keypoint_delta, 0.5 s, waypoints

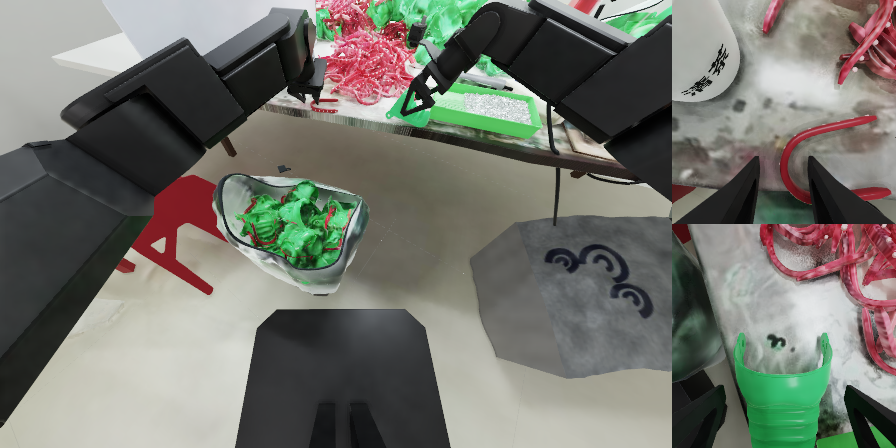R 195 252 502, -39 88 27, 57 0 82, 88. L -67 271 554, 8 89 45, 98 1 -19, 35. Base. Camera 290, 1 86 51, 100 -1 0

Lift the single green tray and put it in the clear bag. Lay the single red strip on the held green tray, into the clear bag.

R496513500502501492506502500 L501503500506500499498500501 B500500500
